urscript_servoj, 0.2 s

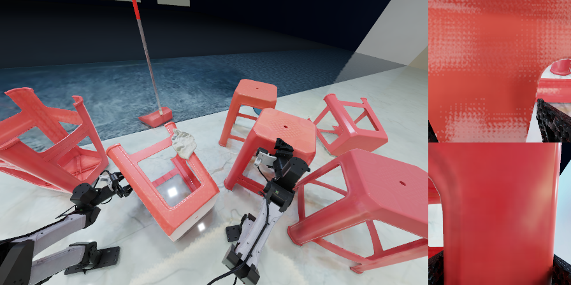R joints -47 40 62 -23 -30 -91, 229 -481 442, 96 -29 -1, 1 0 100, 76. L joints -7 68 16 50 47 7, 289 197 212, 58 -82 -2, -82 -57 -9, 75. Camera -135 -100 879, 68 -17 -72, -17 -98 8
servoj([-0.8122, 0.7038, 1.0865, -0.3976, -0.5200, -1.5921]) # right
rq_move(50) # right
servoj([-0.1235, 1.1872, 0.2846, 0.8733, 0.8257, 0.1168]) # left
rq_move(52) # left

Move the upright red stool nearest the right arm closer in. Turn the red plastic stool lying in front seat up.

servoj([-0.8035, 0.7229, 1.0900, -0.3647, -0.5111, -1.5716]) # right
rq_move(162) # right
servoj([-0.1267, 1.1978, 0.2880, 0.8992, 0.7864, 0.1032]) # left
rq_move(166) # left
